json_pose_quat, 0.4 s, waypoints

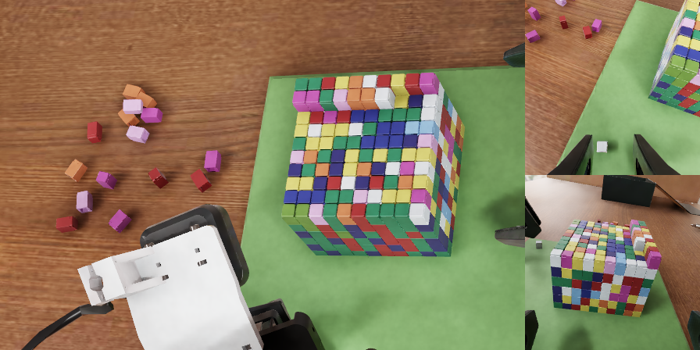R 338 -32 42, -1 99 -14, 99 3 15, 95. L 230 103 42, 70 27 -66, 39 -92 3, 26. Camera 25 -203 698, 37 41 -83, 18 -91 -37
{"right": {"position": [0.338, -0.032, 0.042], "rotation": [0.431, -0.489, -0.574, -0.495], "gripper": 0.095}, "left": {"position": [0.230, 0.103, 0.042], "rotation": [0.067, -0.892, -0.189, -0.406], "gripper": 0.026}}

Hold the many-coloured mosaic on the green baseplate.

{"right": {"position": [0.325, -0.014, 0.032], "rotation": [0.476, -0.528, -0.536, -0.455]}, "left": {"position": [0.228, 0.110, 0.030], "rotation": [0.079, -0.897, -0.178, -0.396], "gripper": 0.025}}
